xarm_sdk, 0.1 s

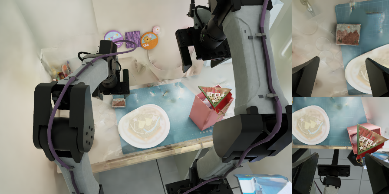R 277 -215 302, 47 2 -88, 2 -100 -1, 87. L 393 58 87, 42 -6 -91, -15 -99 -1, 87. Camera -114 32 702, 60 -13 -79, -22 -98 -1
right.set_servo_cartesian([277.0, -215.2, 301.5, -179.1, -28.0, 0.6])
right.set_gripper_position(850)
left.set_servo_cartesian([393.2, 58.1, 86.9, -179.7, -25.0, -8.5])
left.set_gripper_position(850)

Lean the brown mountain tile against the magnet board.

left.set_servo_cartesian([402.1, 48.1, 68.3, -180.2, -24.9, -10.2])
